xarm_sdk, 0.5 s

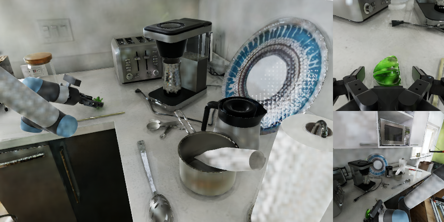R 412 550 33, 72 41 -56, 50 -87 0, 85. Camera 459 -420 534, 24 82 -52, 95 -30 -3
arm.set_servo_cartesian([411.6, 550.1, 33.3, 179.8, -55.9, 30.2])
arm.set_gripper_position(845)

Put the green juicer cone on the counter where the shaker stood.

arm.set_servo_cartesian([370.9, 527.4, 124.1, 179.7, -55.7, 30.2])
